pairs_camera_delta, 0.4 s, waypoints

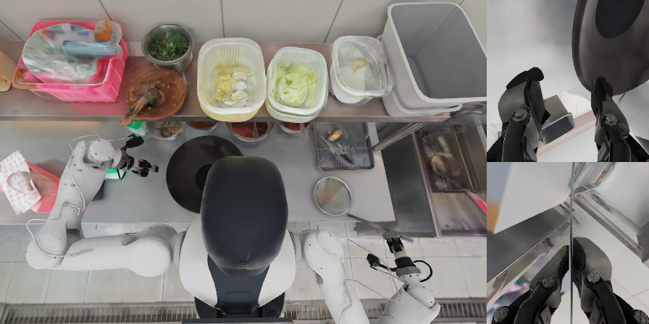R 621 301 946, -2 -73 68, -53 -57 -63, 3. L -403 36 973, 44 28 85, 90 -14 -42, 45. Camera 1114, 1 -32 -95

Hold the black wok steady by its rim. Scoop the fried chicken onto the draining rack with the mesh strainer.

R: position x=-1 y=-1 z=+1 rotation rx=+0.1 ry=-0.1 rz=-0.2 grip=+39 | L: position x=+0 y=+0 z=+0 rotation rx=-0.2 ry=-0.2 rz=+0.0 grip=+1
